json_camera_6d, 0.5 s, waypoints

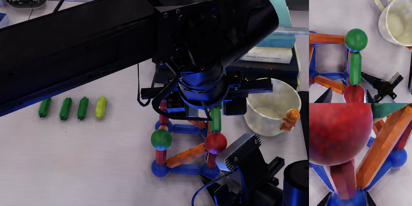R 99 117 669, -62 -29 73, 74 -52 43, 34. L 81 11 585, 21 35 91, 98 -5 -20, 36. Camera 609, 0 -64 -77
{"right": {"position": [0.099, 0.117, 0.669], "rotation": [-0.253, -0.806, -0.535, 0.742, -0.517, 0.427], "gripper": 0.034}, "left": {"position": [0.081, 0.011, 0.585], "rotation": [0.021, -0.935, 0.353, 0.978, -0.054, -0.202], "gripper": 0.036}}

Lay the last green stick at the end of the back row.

{"right": {"position": [0.099, 0.118, 0.669], "rotation": [-0.254, -0.806, -0.535, 0.741, -0.517, 0.428], "gripper": 0.000}, "left": {"position": [0.097, 0.027, 0.627], "rotation": [0.010, -0.937, 0.348, 0.977, -0.065, -0.204], "gripper": 0.036}}
